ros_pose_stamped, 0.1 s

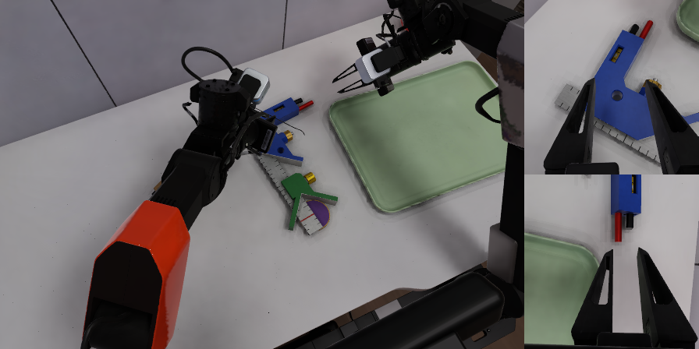R 451 -233 98, 27 68 -68, 89 9 45, 18. L 450 -68 99, 51 -65 -57, -80 -60 -2, 39. Camera 91 90 687, 38 -17 -91, -40 -92 0
right_pose: {position: {x: 0.4514, y: -0.2329, z: 0.0976}, orientation: {x: -0.553, y: -0.731, z: -0.386, w: 0.105}}
right_gripper: {position: 0.0178}
left_pose: {position: {x: 0.4498, y: -0.0677, z: 0.0990}, orientation: {x: 0.789, y: -0.400, z: 0.421, w: 0.200}}
left_gripper: {position: 0.0389}

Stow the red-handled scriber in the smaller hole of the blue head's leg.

finished: true
